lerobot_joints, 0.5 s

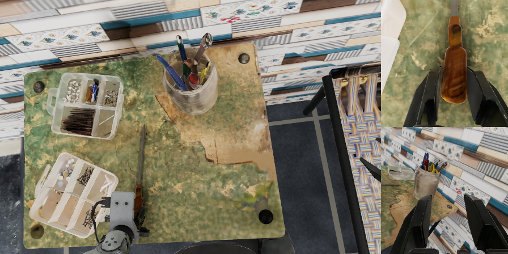R joints 9 -46 -38 0 53 -12 77, 224 -262 240, 67 74 5, 70 -66 27, 36. L joints 24 60 8 -42 -77 46 30, 164 211 14, 50 -7 -86, -12 -99 1, 25. Camera 148 -9 848, 24 9 -97, -7 -99 -11
{"right_j1.pos": 9.3, "right_j2.pos": -46.4, "right_j3.pos": -38.3, "right_j4.pos": -0.4, "right_j5.pos": 52.8, "right_j6.pos": -12.3, "right_j7.pos": 76.7, "right_grip.pos": 44, "left_j1.pos": 23.9, "left_j2.pos": 60.2, "left_j3.pos": 8.0, "left_j4.pos": -42.4, "left_j5.pos": -76.8, "left_j6.pos": 46.4, "left_j7.pos": 30.1, "left_grip.pos": 30}

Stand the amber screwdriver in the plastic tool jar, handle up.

{"right_j1.pos": 9.3, "right_j2.pos": -46.4, "right_j3.pos": -38.3, "right_j4.pos": -0.4, "right_j5.pos": 52.8, "right_j6.pos": -12.3, "right_j7.pos": 76.7, "right_grip.pos": 45, "left_j1.pos": 28.0, "left_j2.pos": 66.3, "left_j3.pos": 19.2, "left_j4.pos": -47.1, "left_j5.pos": -86.0, "left_j6.pos": 49.6, "left_j7.pos": 30.0, "left_grip.pos": 0}
